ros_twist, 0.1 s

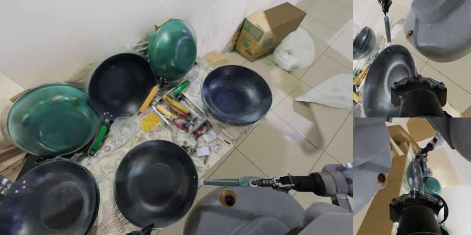R 155 -84 133, 52 81 -29, 33 12 94, 4. L 221 290 73, 13 -65 -75, -70 48 -54, 3. Camera 271 168 746, 35 -22 -91, -51 -86 1

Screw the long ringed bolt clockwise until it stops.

right_twist: {linear: {x: 0.000, y: 0.000, z: 0.000}, angular: {x: 0.41, y: 0.66, z: -0.26}}
right_gripper: {position: 0.000}
left_twist: {linear: {x: 0.000, y: 0.000, z: 0.000}, angular: {x: 0.00, y: 0.00, z: 0.00}}
left_gripper: {position: 0.000}
